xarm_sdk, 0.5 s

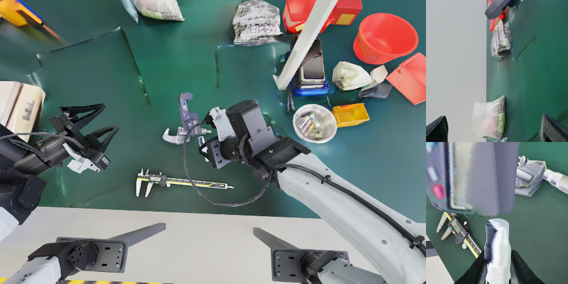R 294 -10 117, 17 70 -69, 54 -65 -53, 18. L 330 220 212, 70 -68 -20, -28 0 -96, 72. Camera 147 -50 624, 31 3 -95, 4 -100 -2
right.set_servo_cartesian([293.6, -9.8, 116.8, -142.4, -29.4, 19.0])
right.set_gripper_position(154)
left.set_servo_cartesian([330.3, 220.3, 211.9, -101.9, -10.9, -131.9])
left.set_gripper_position(621)

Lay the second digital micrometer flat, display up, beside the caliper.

right.set_servo_cartesian([301.3, -7.4, 100.7, -165.0, -26.9, 45.4])
right.set_gripper_position(0)
left.set_servo_cartesian([325.7, 248.5, 199.2, -105.1, -11.5, -123.7])
left.set_gripper_position(627)
